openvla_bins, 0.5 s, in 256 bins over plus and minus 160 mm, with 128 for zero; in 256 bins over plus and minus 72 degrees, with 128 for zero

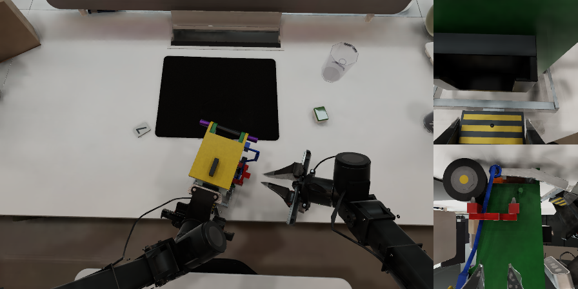R 118 83 653, -86 -13 50, -33 88 -34, 20. L -30 160 704, 21 -33 92, 95 30 -11, 48. Camera 756, 0 -35 -94

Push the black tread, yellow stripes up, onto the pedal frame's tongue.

128 128 128 128 128 128 56 129 127 129 128 128 128 12
